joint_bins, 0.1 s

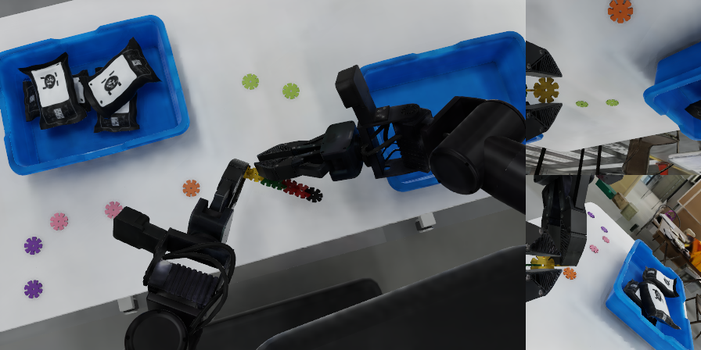R joints -15 -35 47 -83 -49 21 34, 360 -12 123, 18 86 -47, 68 -45 -58, 15. L joints 8 29 -43 -99 105 -10 14, 363 35 101, 67 -47 -58, 47 -33 82, 31. Camera 149 49 1008, 21 -6 -97, -26 -97 0

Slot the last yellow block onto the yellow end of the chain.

132 122 128 114 134 125 117 39 124 128 128 123 129 128 146 39
